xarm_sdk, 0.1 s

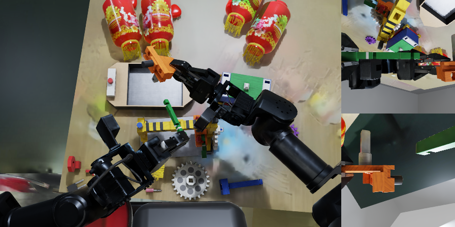R 502 8 287, 55 83 9, 38 -34 86, 10. L 289 -5 349, 48 -69 -54, 35 -42 84, 15. Camera 155 20 1162, 24 0 -97, 0 -100 0
right.set_servo_cartesian([501.9, 7.6, 286.5, 84.3, -30.1, 149.1])
right.set_gripper_position(81)
left.set_servo_cartesian([289.3, -4.9, 348.8, 122.9, 2.0, 36.4])
left.set_gripper_position(116)

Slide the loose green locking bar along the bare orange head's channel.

right.set_servo_cartesian([501.9, 7.4, 286.5, 84.2, -30.1, 149.1])
right.set_gripper_position(0)
left.set_servo_cartesian([309.6, -12.8, 361.9, 121.3, 4.0, 38.9])
left.set_gripper_position(0)
